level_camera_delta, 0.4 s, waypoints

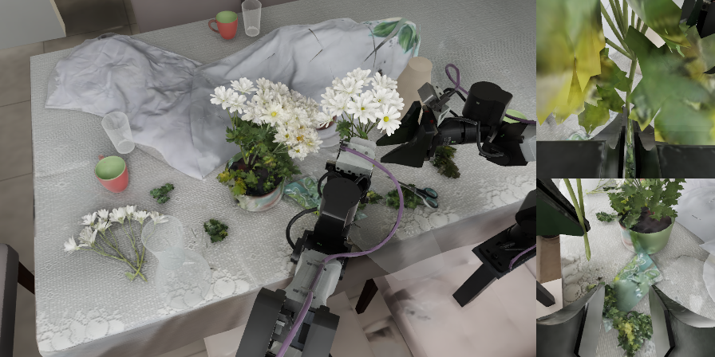R 246 678 574, -100 8 -5, -4 8 100, 44. L 175 650 518, 36 -4 93, 93 -4 -37, 4. Camera 867, 0 81 59, 100 0 0

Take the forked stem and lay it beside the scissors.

R499493474506487511499 L519480501507509501498
